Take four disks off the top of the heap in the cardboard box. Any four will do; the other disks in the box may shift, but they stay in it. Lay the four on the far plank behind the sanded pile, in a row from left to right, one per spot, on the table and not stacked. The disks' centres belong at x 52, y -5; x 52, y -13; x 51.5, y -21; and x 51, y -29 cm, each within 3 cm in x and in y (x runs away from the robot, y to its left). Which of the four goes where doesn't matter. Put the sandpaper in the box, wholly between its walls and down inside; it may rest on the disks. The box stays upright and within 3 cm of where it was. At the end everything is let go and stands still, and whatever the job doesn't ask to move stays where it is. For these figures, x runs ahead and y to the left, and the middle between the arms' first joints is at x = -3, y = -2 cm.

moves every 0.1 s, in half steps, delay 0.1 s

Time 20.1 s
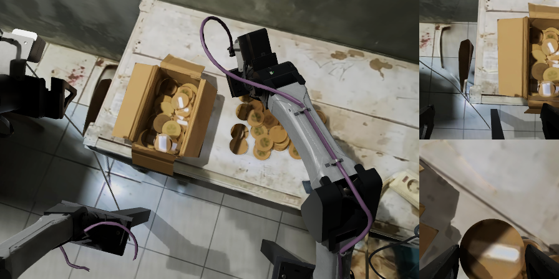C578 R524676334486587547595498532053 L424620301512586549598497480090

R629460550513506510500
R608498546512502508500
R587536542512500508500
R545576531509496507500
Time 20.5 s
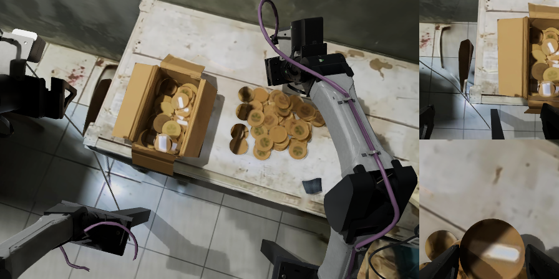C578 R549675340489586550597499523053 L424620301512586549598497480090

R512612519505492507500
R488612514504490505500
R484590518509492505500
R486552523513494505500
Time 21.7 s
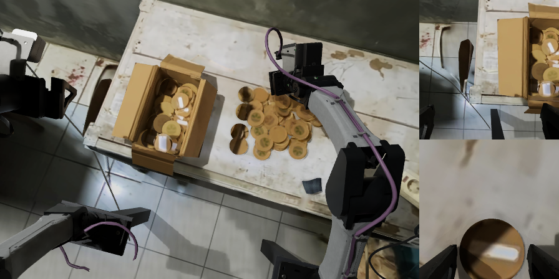C578 R554699343488584553597500523061 L424620301512586549598497480090

R490508502
R489508500
R491508499
R494508496
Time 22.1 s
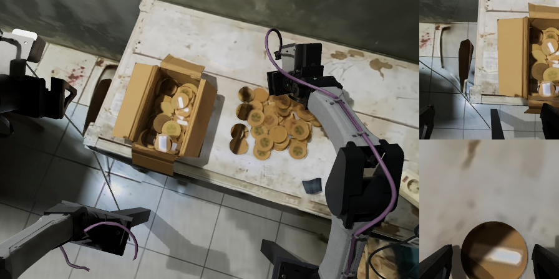C578 R554699344486583554597501524065 L424620301512586549598497480090

R496508495
R496510495
R498510494
R498508494
R498508494
R498508494
R498508494
R498508494
R498508494
R498488494
R500470494
R498424494497498499500
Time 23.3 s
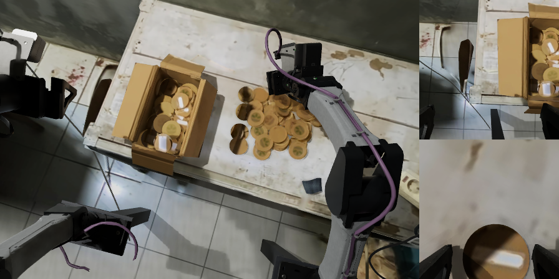C578 R553699344485583553597501525065 L424620301512586549598497480090

R498378496499496498500
R479334491502490495500
R463300489508484492500
R424312464511478491500
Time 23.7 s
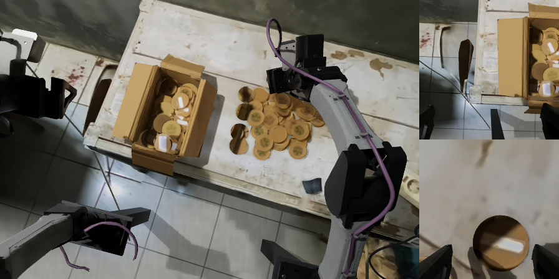C578 R551692341484587546596503528065 L424620301512586549598497480090

R394334444511474489500
R376380426510472487500
R373418423507472486500
R381442422506474484500
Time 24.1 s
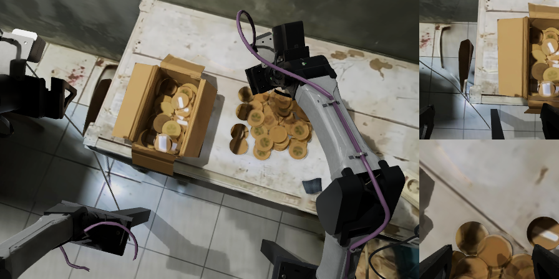C578 R530677333478588542590501543065 L424620301512586549598497480090

R388444430509476485500
R391436435514476486500
R388426438516476487500
R386426439517478489500
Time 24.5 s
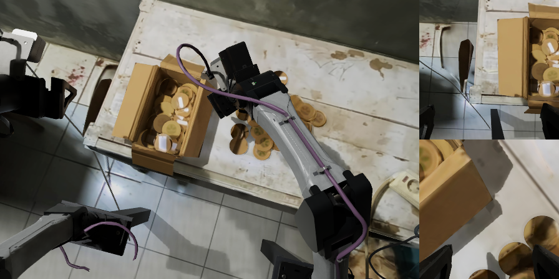C578 R507680317478592532580498559065 L424620301512586549598497480090

R384424444516480491500
R382432452517482493500
R388450454513486495500
R406474457510490492500
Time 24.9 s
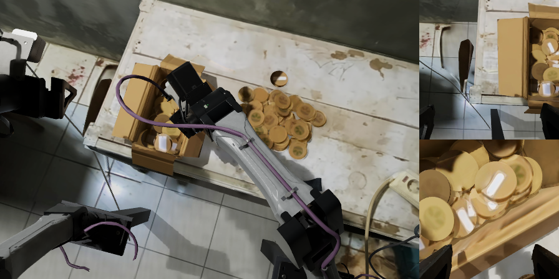C578 R483675305475592530568494573065 L424620301512586549598497480090

R423484461508496492500
R447476477508500494500
R464464491510504498500
R486456508512508502500
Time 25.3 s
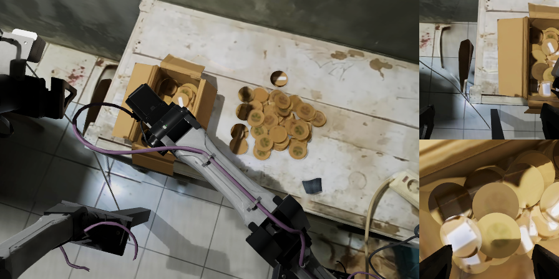C578 R468679295477594526561493579065 L424620301512586549598497480090

R502454516512510502500
R508456520513510501500
R507456523514508503500
R506456524514508503500
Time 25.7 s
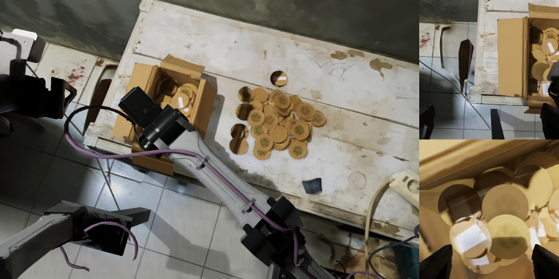C578 R467678293478594525561493579065 L424620301512586549598497480090

R505456522513508505500
R502458521513506505500
R502464516510504504500
R498466512509502505500
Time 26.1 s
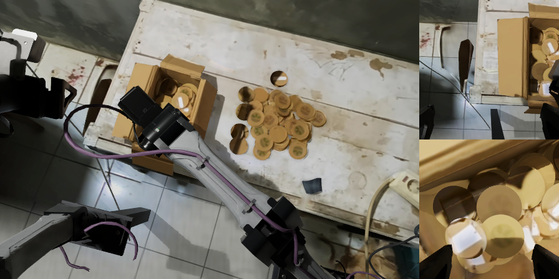C578 R467678295480594528562490578065 L424620301512586549598497480090

R498466510507502506500
R494470507507500506500
R495474504504500505500
R496484502
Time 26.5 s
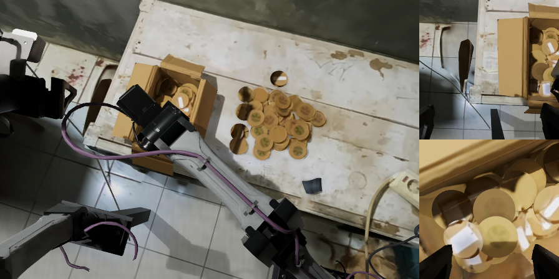C578 R467674296479593531563489577065 L424620301512586549598497480090

hold
R501508497
R503510497
R503510497
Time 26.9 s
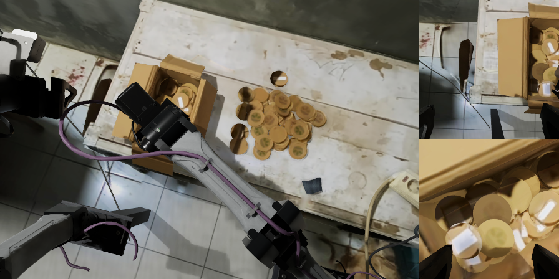C578 R467672296477592532563489576065 L424620301512586549598497480090

R503508497
R502508495
R502508495
R503508497
R503508497
R503508497
R501508497
R501506497
R496524506501496497500
R491540515503492497500
R488560522505488496500
R484572528507484495500
R484582528506484493500
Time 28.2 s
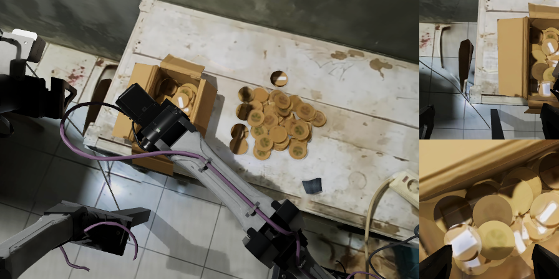C578 R466674297477592533562488578065 L424620301512586549598497480090

R488568522504488494500
R489558520503492497500
R491548519504494498500
R491550519
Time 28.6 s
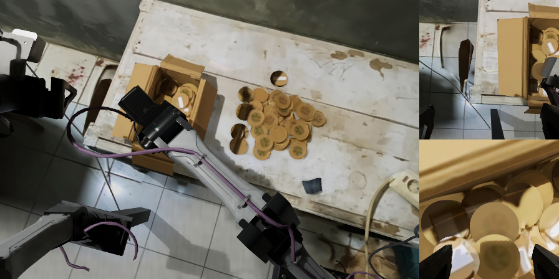C578 R465681299477592533558486580065 L424620301512586549598497480090

R494556516
R495556515
R496552512
R497548514
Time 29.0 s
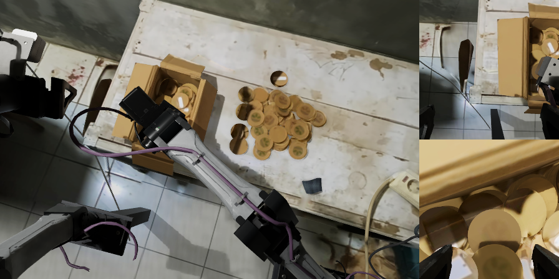C578 R464684300477591533557485581065 L424620301512586549598497480090

R496548512
R496546512
R498544510
R499540507
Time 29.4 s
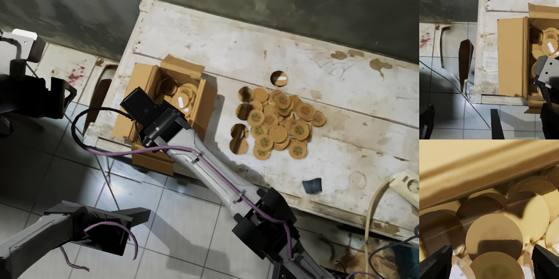C578 R463686301476591533557485581065 L424620301512586549598497480090

R499534509
R499532507
R500532506
R500528506
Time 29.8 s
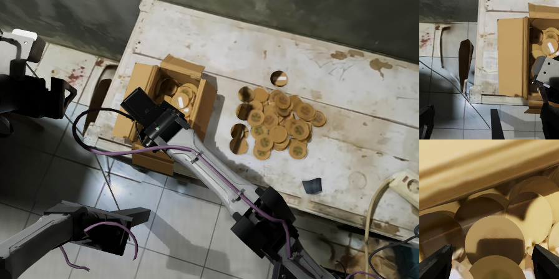C578 R463688301477591533557485581065 L424620301512586549598497480090

R502518504
R503510501
R502508499
R504508498
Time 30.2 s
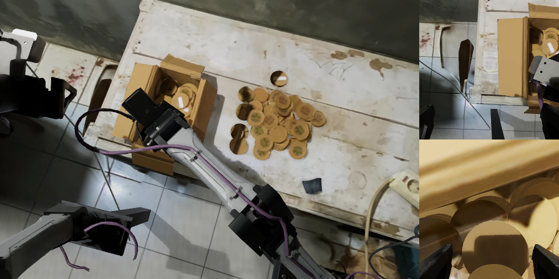C578 R463690302477591533556485581065 L424620301512586549598497480090

R504508498
R504508498
R504508498
R504506498
R504508498
R504506498
R504506498
R504506498
R504506498
R504506498499502498495
R504506498499502498495
R504506498499502498491
R504504500499502498491
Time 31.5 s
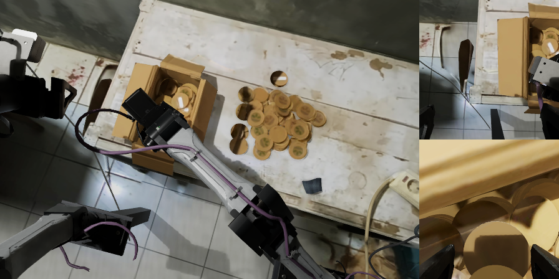C578 R462690302476591533556485582060 L424620301512586549598497480090

R506506498499502498491
R504506494497500497491
R504506494497500497492
R504504494497500497495
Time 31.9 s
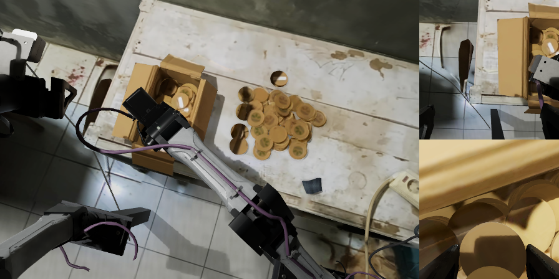C578 R463690302476591534556484581053 L424620301512586549598497480090

R504504494497500497506
R489496505500500500500
R474488515503500501500
R472450516508500508500
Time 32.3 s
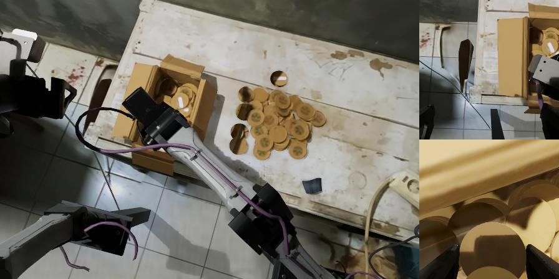C578 R462690303476591534556485581053 L424620301512586549598497480090

R479414513514500512500
R493390503512500514500
R493366503516500517500
R491370504516500517500
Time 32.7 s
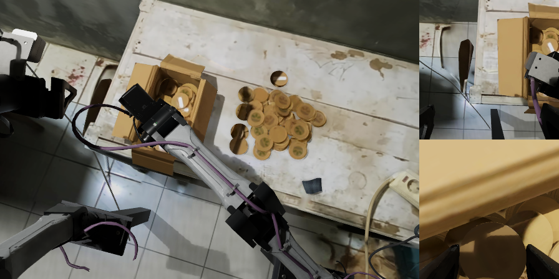C578 R461690304476591534556484581053 L424620301512586549598497480090

R485376506517500519500
R484390509516500517500
R486404508515500515500
R484406509515500515500
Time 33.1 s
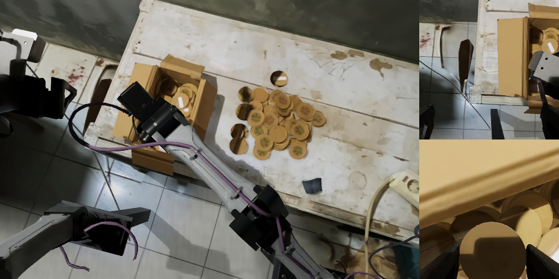C578 R461685304476591535557484581053 L424620301512586549598497480090

R482404510516500517500
R483408511516500517500
R484422509512500514500
R486448508509500511500
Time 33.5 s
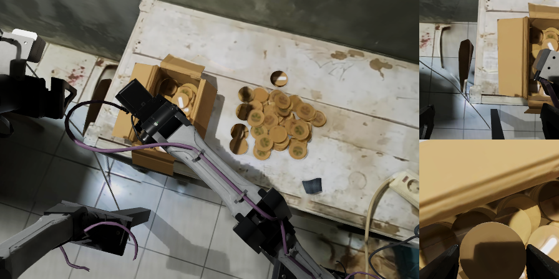C578 R461678305473588538557483580053 L424620301512586549598497480090

R489484505504500505500
R496510500
R497514497
R497514497
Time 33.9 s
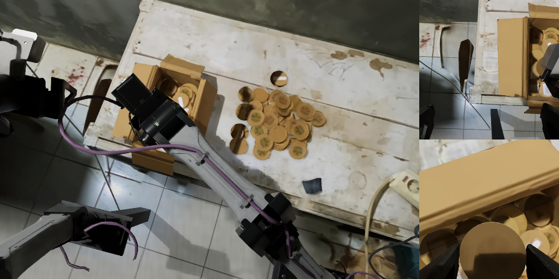C578 R460671306470586542558482579053 L424620301512586549598497480090

R497514499
R499512498
R500512500
R500512500
R500512500
R500512500
R500514500
R500512500
